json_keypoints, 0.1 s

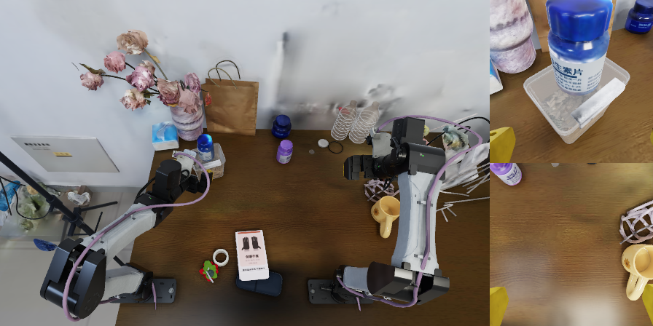R 275 -349 305, 44 1 -90, 1 -100 -1, 94. L 358 167 171, 83 -30 -47, -34 -94 1, 94. Camera -141 16 977, 54 -2 -84, 0 -100 3
{"right": {"points": [221.8, -350.6, 412.6, 274.5, -291.9, 305.6, 275.7, -406.3, 304.6]}, "left": {"points": [259.0, 203.3, 227.8, 338.9, 113.2, 171.6, 377.6, 220.8, 170.5]}}

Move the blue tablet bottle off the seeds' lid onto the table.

{"left": {"points": [266.3, 198.6, 223.7, 349.7, 107.4, 174.8, 388.5, 215.0, 174.0]}}
